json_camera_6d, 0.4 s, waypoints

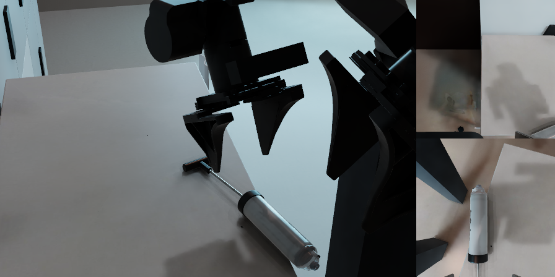R 42 22 812, 27 96 10, -87 29 -41, 74. L 131 48 536, -71 66 24, -21 -52 83, 74. Camera 542, 0 -85 -52
{"right": {"position": [0.042, 0.022, 0.812], "rotation": [0.419, -0.021, -0.908, -0.867, 0.288, -0.407], "gripper": 0.074}, "left": {"position": [0.131, 0.048, 0.536], "rotation": [-0.673, -0.537, -0.509, -0.210, -0.521, 0.827], "gripper": 0.074}}

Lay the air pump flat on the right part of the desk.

{"right": {"position": [0.086, 0.093, 0.805], "rotation": [0.427, -0.024, -0.904, -0.865, 0.282, -0.416], "gripper": 0.074}, "left": {"position": [0.131, 0.048, 0.536], "rotation": [-0.673, -0.537, -0.509, -0.210, -0.521, 0.827], "gripper": 0.074}}
